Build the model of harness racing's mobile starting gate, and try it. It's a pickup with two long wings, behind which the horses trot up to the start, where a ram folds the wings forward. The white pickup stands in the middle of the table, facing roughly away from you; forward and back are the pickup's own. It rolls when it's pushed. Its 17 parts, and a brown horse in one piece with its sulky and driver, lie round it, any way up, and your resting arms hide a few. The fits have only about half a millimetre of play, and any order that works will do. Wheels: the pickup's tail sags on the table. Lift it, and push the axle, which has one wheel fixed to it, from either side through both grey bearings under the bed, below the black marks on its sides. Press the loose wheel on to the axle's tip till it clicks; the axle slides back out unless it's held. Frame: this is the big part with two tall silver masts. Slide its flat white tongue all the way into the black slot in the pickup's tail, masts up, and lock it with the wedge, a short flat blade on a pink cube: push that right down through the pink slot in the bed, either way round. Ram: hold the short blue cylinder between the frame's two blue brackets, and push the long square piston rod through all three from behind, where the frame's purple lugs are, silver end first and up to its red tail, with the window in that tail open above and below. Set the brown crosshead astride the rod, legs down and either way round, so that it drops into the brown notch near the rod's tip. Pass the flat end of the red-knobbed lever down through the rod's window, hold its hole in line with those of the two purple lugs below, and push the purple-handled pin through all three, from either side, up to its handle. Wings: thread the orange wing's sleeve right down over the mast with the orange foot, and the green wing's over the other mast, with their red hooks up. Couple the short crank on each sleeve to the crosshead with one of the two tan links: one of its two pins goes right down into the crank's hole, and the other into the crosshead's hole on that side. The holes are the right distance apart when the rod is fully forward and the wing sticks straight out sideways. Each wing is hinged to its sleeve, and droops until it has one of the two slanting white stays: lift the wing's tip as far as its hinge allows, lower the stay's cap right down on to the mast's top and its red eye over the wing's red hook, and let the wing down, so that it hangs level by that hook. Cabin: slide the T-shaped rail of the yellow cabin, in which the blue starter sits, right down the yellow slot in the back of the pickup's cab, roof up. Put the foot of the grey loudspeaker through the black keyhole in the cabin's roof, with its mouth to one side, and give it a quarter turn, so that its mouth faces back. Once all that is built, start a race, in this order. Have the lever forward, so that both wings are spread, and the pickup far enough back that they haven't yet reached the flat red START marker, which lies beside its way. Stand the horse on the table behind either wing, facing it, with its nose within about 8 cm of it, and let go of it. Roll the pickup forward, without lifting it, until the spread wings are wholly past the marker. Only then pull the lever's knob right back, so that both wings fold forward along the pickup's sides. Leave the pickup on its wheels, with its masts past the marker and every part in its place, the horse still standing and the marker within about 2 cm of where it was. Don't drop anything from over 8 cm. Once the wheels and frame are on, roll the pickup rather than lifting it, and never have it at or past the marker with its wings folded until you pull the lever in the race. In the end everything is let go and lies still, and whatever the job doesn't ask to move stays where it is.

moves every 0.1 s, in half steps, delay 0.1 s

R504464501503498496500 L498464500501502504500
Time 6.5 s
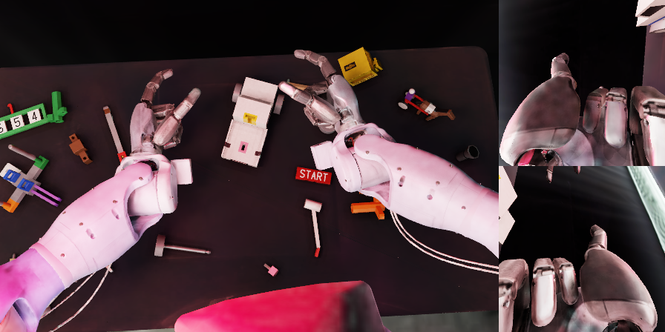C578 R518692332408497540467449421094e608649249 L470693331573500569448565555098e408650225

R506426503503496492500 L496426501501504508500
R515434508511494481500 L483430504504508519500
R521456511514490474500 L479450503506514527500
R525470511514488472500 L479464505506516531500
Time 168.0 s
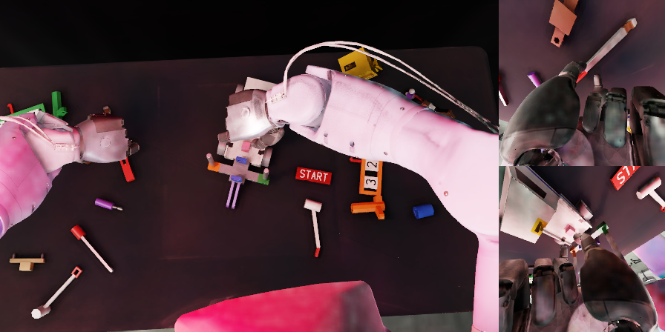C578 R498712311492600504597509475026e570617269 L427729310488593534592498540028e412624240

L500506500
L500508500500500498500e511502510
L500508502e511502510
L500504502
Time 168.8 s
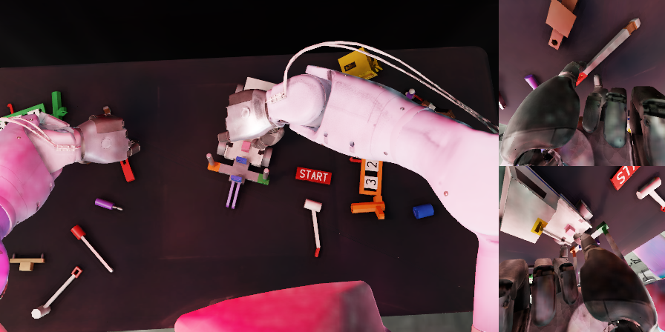C578 R498712311492600504597509475026e570617269 L426731310489593534592497540028e414625241

L500506500
L500506500
L500506500
L500508500500500498500
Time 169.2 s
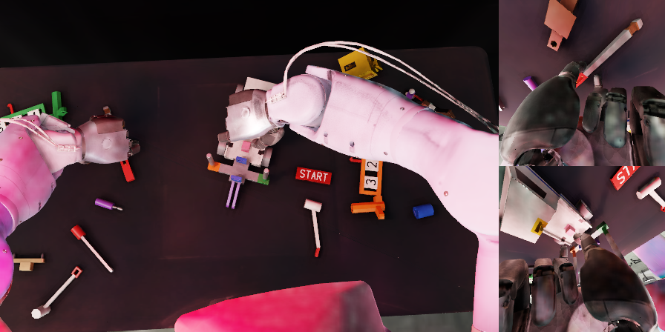C578 R498712311492600504597509475026e570617269 L426732310489593534592497540028e415627241

L500508500
L500506500
L500504500500500500490
L500504500500500500490
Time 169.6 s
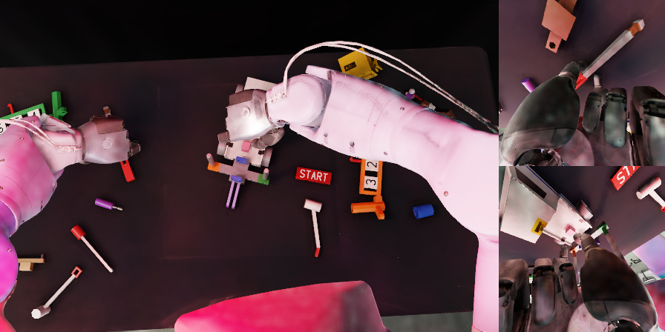C578 R498712311492600504597509475026e570617269 L426734310490593534592496540027e415628241

L500504500
L500504500
L500504500
L500504500
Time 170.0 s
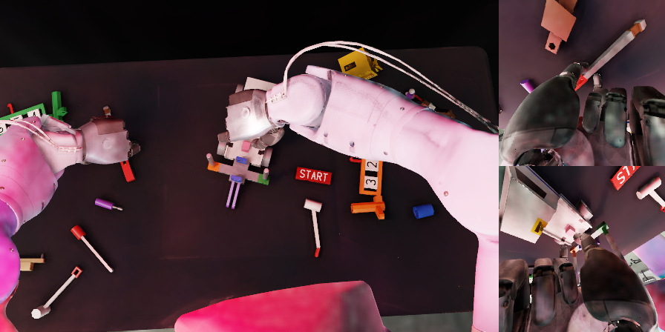C578 R498712311492600504597509475026e570617269 L426734310489593534592496540020e415629242

L500504500
L500504500
hold
hold
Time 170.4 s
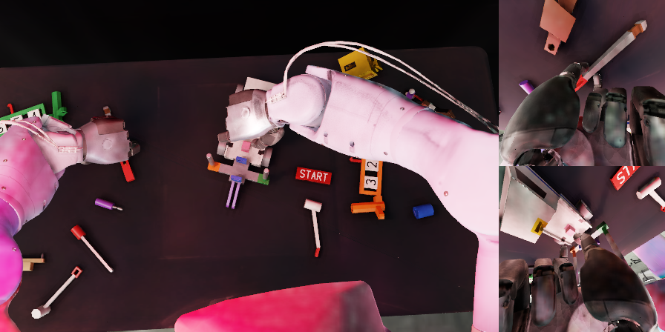C578 R498712311492600504597509475026e570617269 L426735311489593534592496540020e416630242

hold
hold
L500502498500500498481
L500502500500500498481
L498500500500500500491
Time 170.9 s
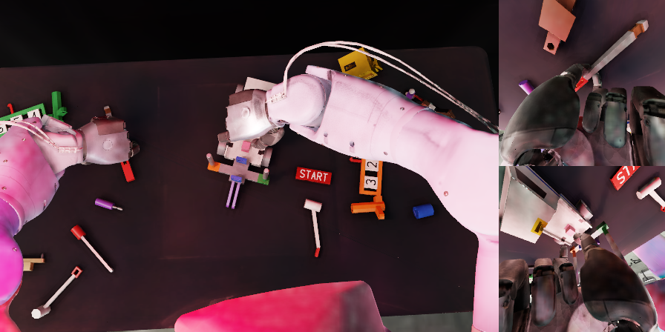C578 R498712311492600504597509475026e570617269 L426735311490593534592495540011e416630242

L500500498500500500491
L498500500500500500491
hold
hold
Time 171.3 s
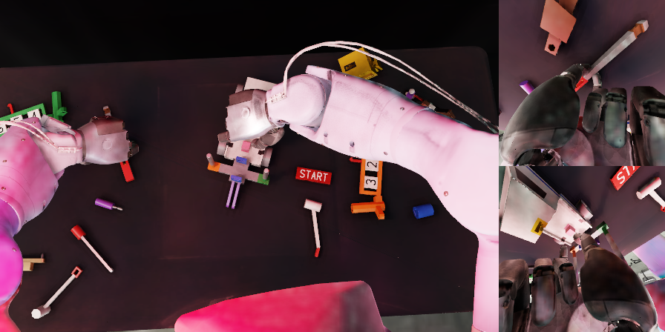C578 R498712311492600504597509475026e570617269 L426735311490593534592495540011e416630242

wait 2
R498496502496502503500 L502488500500498498491
R496494503493506507500 L504476501501496496491
R496492503493508507500 L501470504501492496491
R497492504491508507500 L501472504499492496491
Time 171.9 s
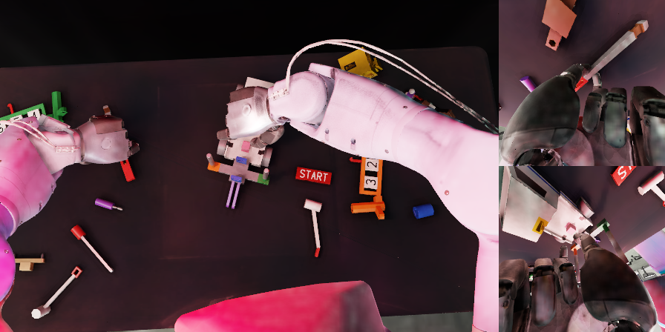C578 R498711312489599501595511472026e571618269 L427732310491594534591493542011e414627241

R497492504491506507500 L502472502499494496491
R498494502493506505500 L502476502501494496491
R493486505487512510500 L507474505498484488491
R488478511478518517500 L513472508496474481491
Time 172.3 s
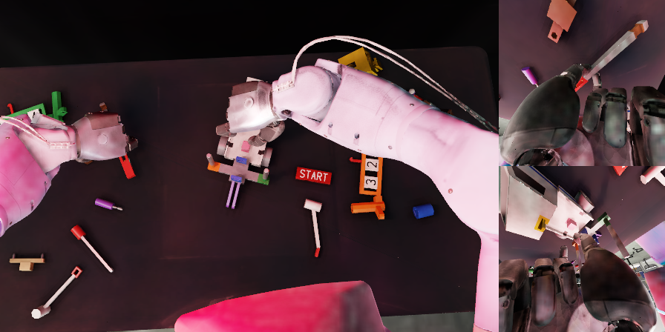C578 R497709313483598495593514466026e572620269 L428727311494594533588490547011e412624239

R490476511475520519500 L513474506497472479491
R490478511477520519500 L515476506495472477491
R488478511477520519500 L515476506493472479491
R488476511475520519500 L515478506493472479491
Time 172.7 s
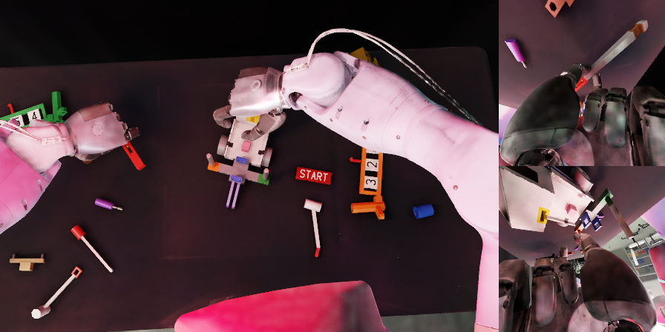C578 R494705315468593482584520450026e575624269 L433721312503596528573479565011e408622236

R490476511475520519500 L515476508493472477491
R490476511477518519500 L515478506491474477491
R488476511477518519500 L516478504489474478491
R488476511475520519500 L516478504489474478491
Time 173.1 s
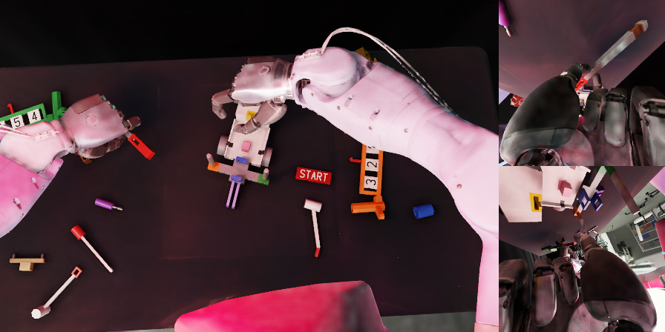C578 R492699317451583472573521434026e577629268 L437716313514596524554473579011e406622234

R488478511475520519500e519534492 L515476508489476476491
R490478511477520519500e521536491 L515478508489476476491
R490478511477520519505 L516478504487476476491
R488476511475520519505 L516478504487476476491
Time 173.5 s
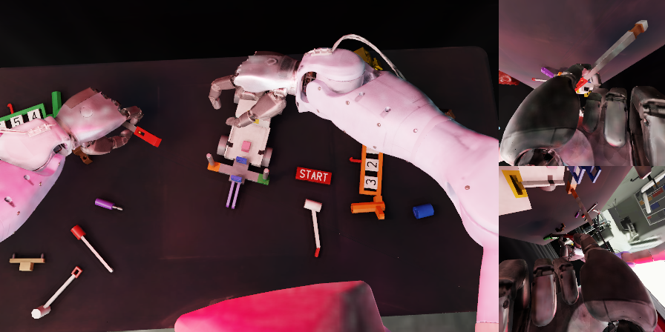C578 R489695319435569467559518421027e580635267 L441711314527594519534472590011e404622231

R489476509475520519500 L515478506487478476491
R491476509477520519500 L515478506485478474491
R490478511477520519500 L515478506485480474491
R488478511477520519500e514532488 L516478504485482474491
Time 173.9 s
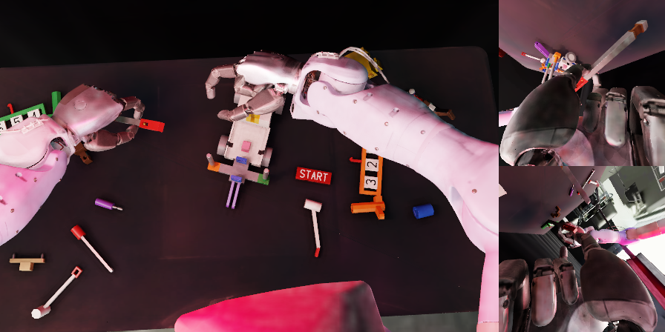C578 R486689321421552467544510411030e583638265 L446706316542589515513478597011e402623229

R488476511475520519500e514534488 L518478504485482474491
R490478511475518519500 L518478504484482472491
R488476511477518519500 L517478506484482472491
R488476511477520519500 L517478506486484472491
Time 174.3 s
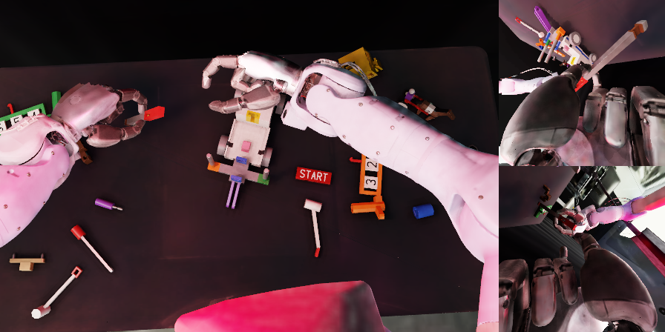C578 R484684323410534472529498404030e585644263 L450700317558580512496488599011e401624228

R488476511477520519500 L515478506486486472491
R488476511477520519500 L516478504486486472491
R488476511475520519500 L518476504486488470491e495520489
R487478510475520519500 L517478506484488470491e495524489
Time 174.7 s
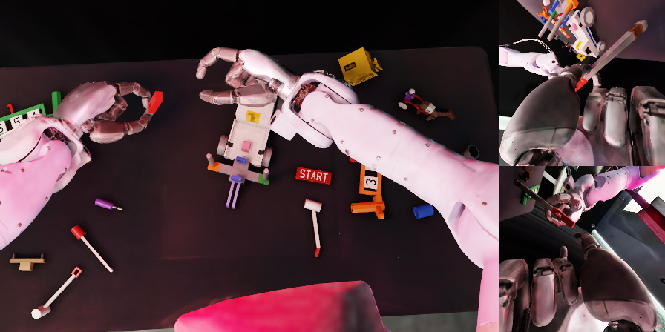C578 R480679324403516482516484402030e586647262 L454695318574567511484501599011e401626227

R481480508480518517500 L515478506484488468491
R475482505484514516500 L518476504486490468491
R475490503489508509500 L518480504490492470491
R480496499496504503500 L516482504491494475491
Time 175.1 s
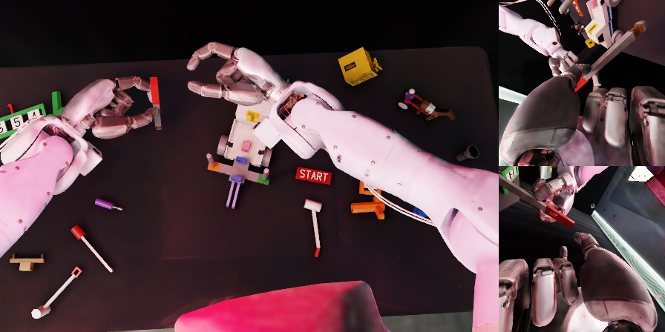C578 R476675326400503492507472404030e585651260 L458689320587549511478517596011e400630225

R484496500497502504500 L512486504492496481491
R486498500 L512486504494496481491
R486500498 L512486504495496479491
R486500498 L510488501494496481491e501522492
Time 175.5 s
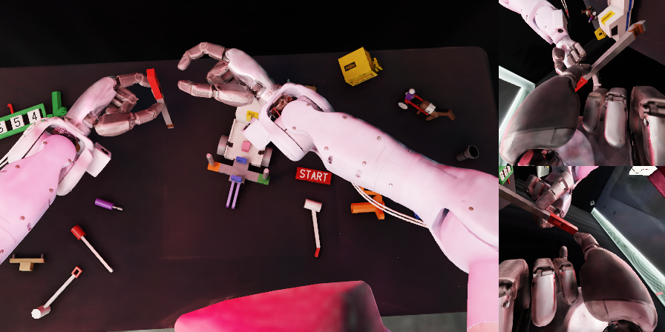C578 R472674326400500494506470405030e582652261 L460686321593535513478525594011e401633225

R488500500 L508490501494498485491e499520492
R494500501 L506492501496498487491
L508490503498498488491
L508492503498498488491
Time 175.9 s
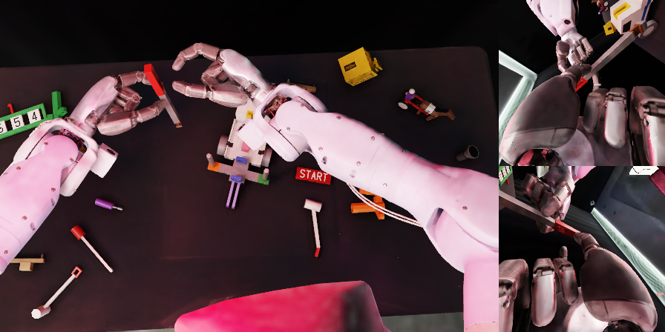C578 R470674325400500494506470405030e581652261 L462683321596525513479531593011e401636224

L506492503497500490491
L506492501497500490491
L506492501497498490491e501518492
L504494501499500494491e501520492
